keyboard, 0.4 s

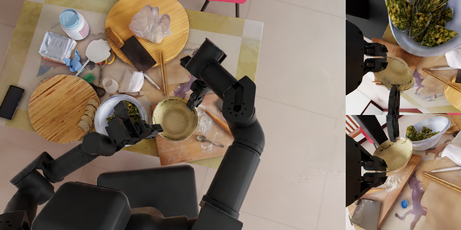R 91 1028 215, -21 88 -43, 73 43 53, 5. L -66 1027 99, 48 88 6, 74 -44 52, 5. Camera 1152, 0 99 17, 100 0 0

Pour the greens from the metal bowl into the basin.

R> a1 f10 x5 L> f9 x5
